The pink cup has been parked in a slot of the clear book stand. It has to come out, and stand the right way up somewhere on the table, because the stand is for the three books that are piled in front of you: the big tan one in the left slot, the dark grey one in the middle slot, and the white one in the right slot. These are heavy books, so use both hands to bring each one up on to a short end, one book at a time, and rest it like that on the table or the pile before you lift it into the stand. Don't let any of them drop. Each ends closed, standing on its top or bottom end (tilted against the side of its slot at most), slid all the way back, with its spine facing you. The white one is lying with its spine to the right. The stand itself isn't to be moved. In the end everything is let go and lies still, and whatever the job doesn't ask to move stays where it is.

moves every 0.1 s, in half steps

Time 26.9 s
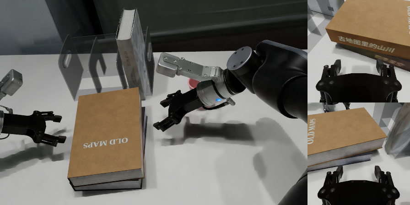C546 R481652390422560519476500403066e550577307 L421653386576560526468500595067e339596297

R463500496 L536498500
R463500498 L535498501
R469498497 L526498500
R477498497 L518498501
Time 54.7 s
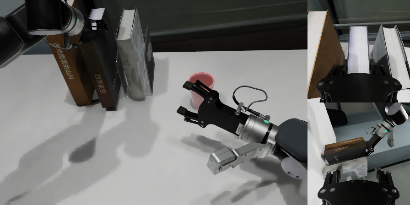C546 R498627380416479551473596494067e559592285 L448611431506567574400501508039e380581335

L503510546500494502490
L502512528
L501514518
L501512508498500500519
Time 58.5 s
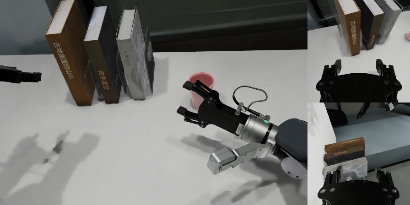C546 R498628380416479551473596494067e559592285 L416606388532567567410501543066e328562301

hold
hold
hold
hold
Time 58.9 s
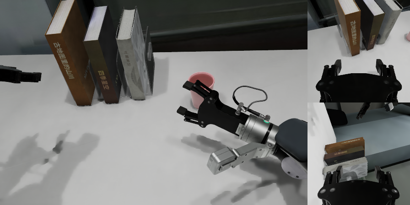C546 R498628380416479551473596494067e559592285 L416606388532567567410501543066e328562301

done
